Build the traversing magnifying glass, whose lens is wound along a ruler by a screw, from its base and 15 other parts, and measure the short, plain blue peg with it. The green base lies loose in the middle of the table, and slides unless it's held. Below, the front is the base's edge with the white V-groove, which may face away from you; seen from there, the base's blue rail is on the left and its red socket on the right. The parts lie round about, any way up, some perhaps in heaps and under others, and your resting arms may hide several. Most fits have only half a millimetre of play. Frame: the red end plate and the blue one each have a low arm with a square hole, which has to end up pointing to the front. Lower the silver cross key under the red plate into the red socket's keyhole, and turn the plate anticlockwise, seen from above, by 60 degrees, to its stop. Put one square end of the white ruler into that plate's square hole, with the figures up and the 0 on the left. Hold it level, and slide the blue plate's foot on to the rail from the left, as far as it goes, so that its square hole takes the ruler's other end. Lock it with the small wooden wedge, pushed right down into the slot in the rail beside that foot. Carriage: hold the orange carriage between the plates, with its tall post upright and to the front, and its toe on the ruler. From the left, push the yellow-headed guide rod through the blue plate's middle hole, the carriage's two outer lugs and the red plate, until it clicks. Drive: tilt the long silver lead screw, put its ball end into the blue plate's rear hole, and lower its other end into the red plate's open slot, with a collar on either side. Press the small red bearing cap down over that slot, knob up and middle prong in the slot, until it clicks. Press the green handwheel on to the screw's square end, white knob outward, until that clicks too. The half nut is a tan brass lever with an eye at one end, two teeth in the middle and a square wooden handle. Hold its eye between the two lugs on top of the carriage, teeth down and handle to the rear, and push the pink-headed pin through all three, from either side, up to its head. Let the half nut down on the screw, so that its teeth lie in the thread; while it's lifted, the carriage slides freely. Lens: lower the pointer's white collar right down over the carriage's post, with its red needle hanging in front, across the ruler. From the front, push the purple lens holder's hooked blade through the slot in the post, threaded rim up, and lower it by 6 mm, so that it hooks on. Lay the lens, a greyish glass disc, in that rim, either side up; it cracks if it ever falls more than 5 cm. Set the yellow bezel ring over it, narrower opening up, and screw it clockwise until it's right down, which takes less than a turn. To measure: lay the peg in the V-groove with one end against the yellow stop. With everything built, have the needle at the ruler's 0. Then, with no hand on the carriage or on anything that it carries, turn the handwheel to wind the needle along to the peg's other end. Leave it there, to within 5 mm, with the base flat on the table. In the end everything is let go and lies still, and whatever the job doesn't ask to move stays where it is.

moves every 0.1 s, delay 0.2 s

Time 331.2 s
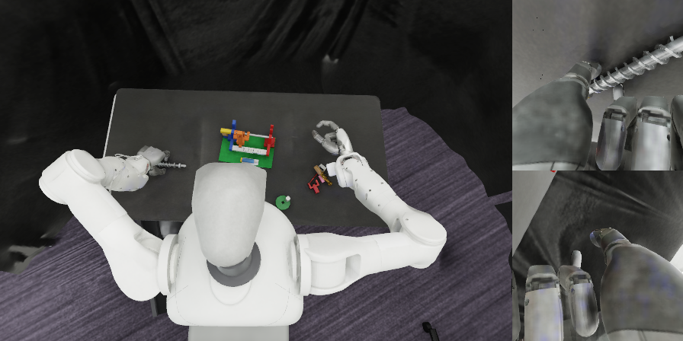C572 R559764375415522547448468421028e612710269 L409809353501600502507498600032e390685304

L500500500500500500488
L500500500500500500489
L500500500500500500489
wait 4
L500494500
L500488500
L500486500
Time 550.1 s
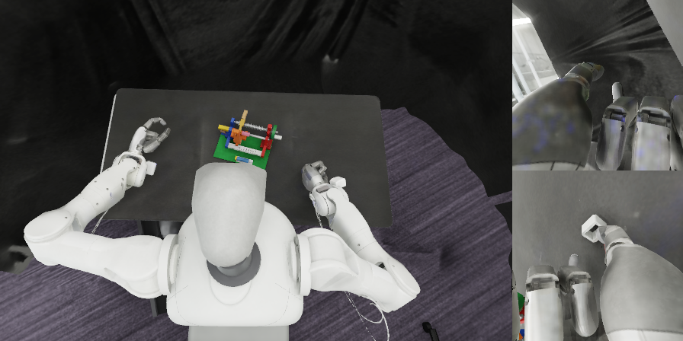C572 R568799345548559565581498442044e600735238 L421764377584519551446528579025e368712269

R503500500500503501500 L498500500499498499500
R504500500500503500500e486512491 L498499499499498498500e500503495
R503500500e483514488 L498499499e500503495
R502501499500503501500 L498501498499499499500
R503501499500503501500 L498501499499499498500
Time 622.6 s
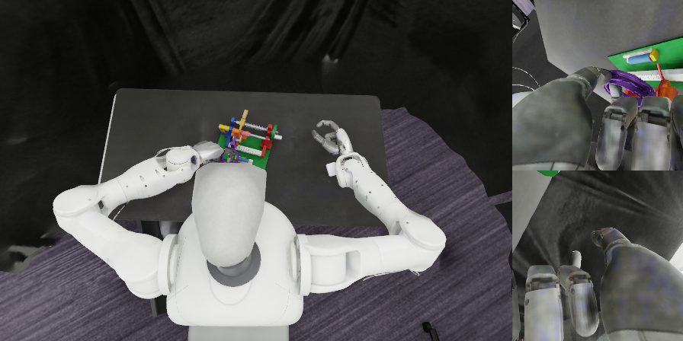C572 R559763374415522548448468421030e612712267 L479783346549586485527501596005e378720289

L500501501498499500498
L501501502497499500498
L502500503496500501498
L502500504496500501498
L502500502
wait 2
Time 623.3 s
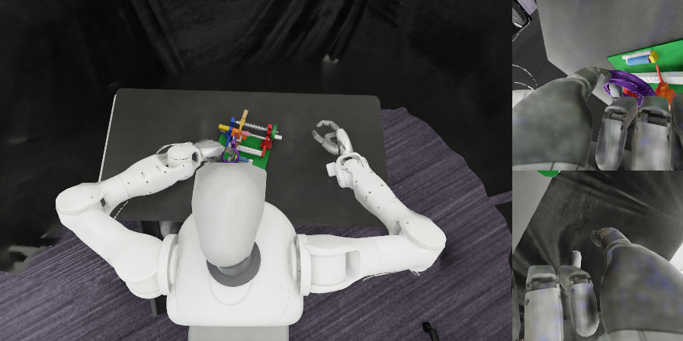C572 R559763374415522548448468421030e612712267 L479783347548586481527506596005e379720290

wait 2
L500500503
L501499505499499499498
L501499503
L501499502
L501499502
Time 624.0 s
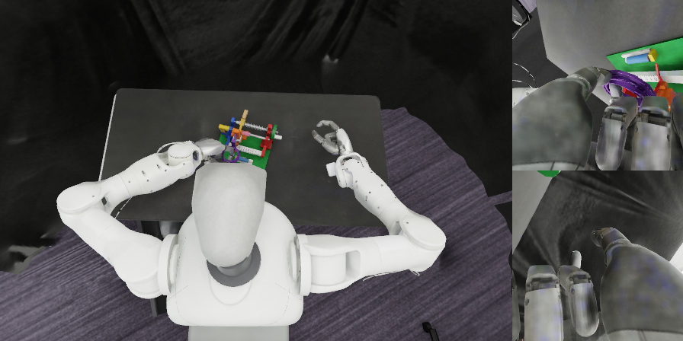C572 R559763374415522548448468421030e612712267 L480783348549585481526507596005e380720291

L501499502
hold
hold
L501500500
L502499500
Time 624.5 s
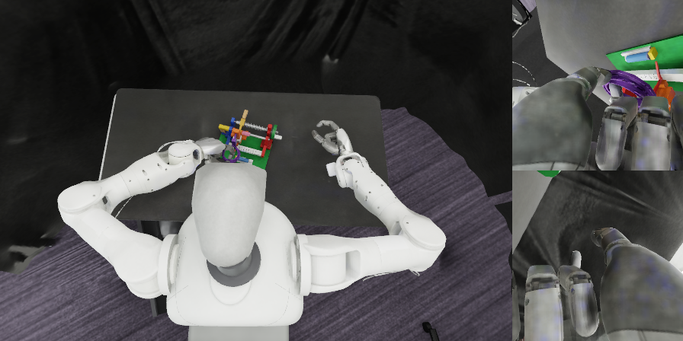C572 R559763374415522548448468421030e612712267 L480783349549585481526507596005e380720292

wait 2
L500500500
L499500501
L498500501
hold
L498500500
hold
L498500501
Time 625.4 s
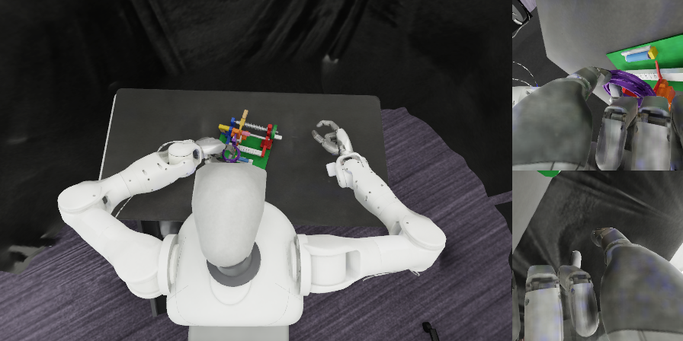C572 R559763374415522548448468421030e612712267 L480783349549585481526507596005e380720292

L499500501
L501500500
hold
L501500500
L501501501
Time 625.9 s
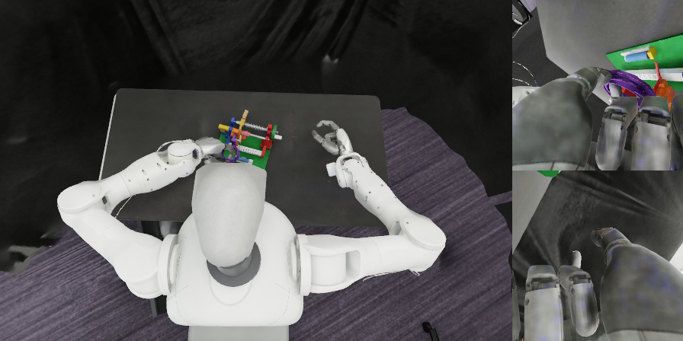C572 R559763374415522548448468421030e612712267 L480783349549585481526507596005e380720292

hold
L501500501
L501500502
L501501502
L500500502
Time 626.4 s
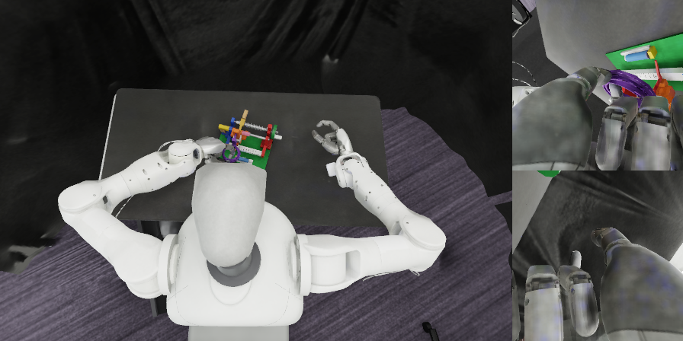C572 R559763374415522548448468421030e612712267 L480783349549585481526507596005e380720292

L500500502
L501500502
hold
hold
hold
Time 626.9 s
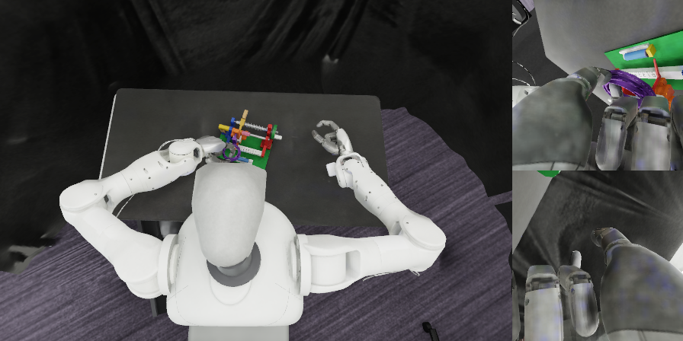C572 R559763374415522548448468421030e612712267 L481783350549585481526507596005e381721293

hold
L500500502
L501500503499501501498
L501500504
L501500503
L501500502
L501500503
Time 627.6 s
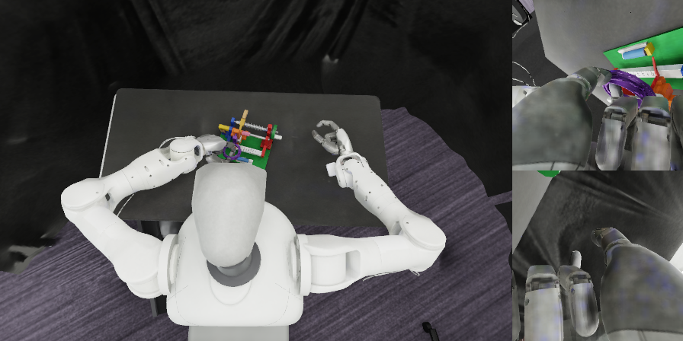C572 R559763374415522548448468421030e612712267 L481783352548585480526508596005e382721294

L501500503
L501500503
L501500503
L501500503
L501500503
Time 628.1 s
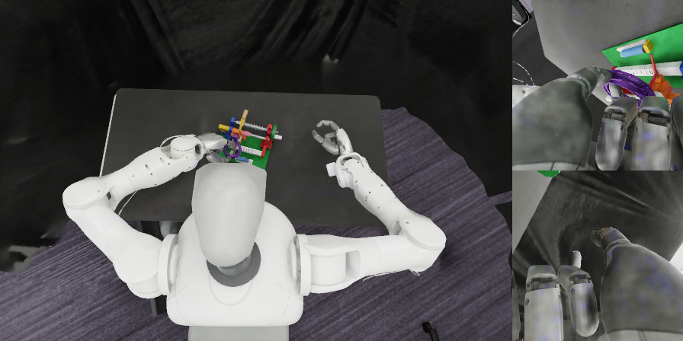C572 R559763374415522548448468421030e612712267 L481783353548585480526508596005e383721295

L501500503
hold
hold
hold
hold
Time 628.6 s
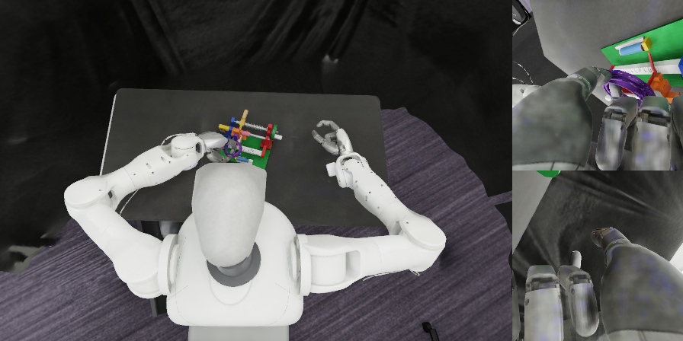C572 R559763374415522548448468421030e612712267 L482783355548585480526508596005e383721296

L500499501498500500498
L500499501497500500498
L500500500497500501498
L499502499496500501498
hold
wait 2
